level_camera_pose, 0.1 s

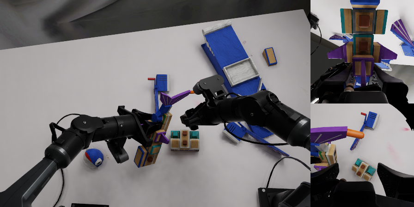R 51 661 263, -52 81 27, 81 37 44, 80. L -69 659 242, 75 59 29, -56 33 76, 31. Camera 843, -9 91 41, 99 10 0
R513665316448581527581537544080 L483665311575559529444533576031

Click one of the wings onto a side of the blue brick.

R519670314455586524581527552080 L482666311574561529445528579000
